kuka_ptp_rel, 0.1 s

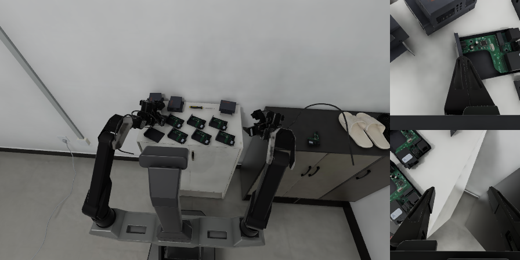R joints -13 113 -63 -9 30 -25, 462 -351 81, 71 35 -60, 43 -90 -1, 68. L joints -18 134 -87 -12 -15 13, 539 118 36, 64 -48 -59, -60 -80 0, 0. Camera -218 -93 934, 60 3 -80, 6 -100 0

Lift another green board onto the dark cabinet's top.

R: PTP_REL {A1 3.68, A2 0.84, A3 -1.17, A4 -0.20, A5 -0.36, A6 0.66}
R: GRIP(68.6)
